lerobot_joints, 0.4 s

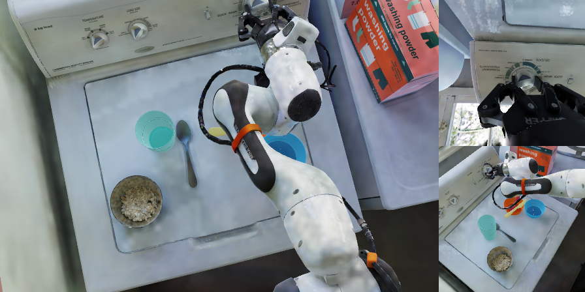R joints -1 51 2 -71 30 181 -33, 935 -35 105, 85 1 -53, -2 100 -2, 51. Camera 485 161 1155, 14 -3 -99, -22 -98 0
{"j1.pos": -0.5, "j2.pos": 51.4, "j3.pos": 1.7, "j4.pos": -70.9, "j5.pos": 30.0, "j6.pos": 181.3, "j7.pos": -32.5, "grip.pos": 58}

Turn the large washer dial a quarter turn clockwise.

{"j1.pos": 1.9, "j2.pos": 51.7, "j3.pos": -1.1, "j4.pos": -69.6, "j5.pos": 38.8, "j6.pos": 180.6, "j7.pos": -16.0, "grip.pos": 19}
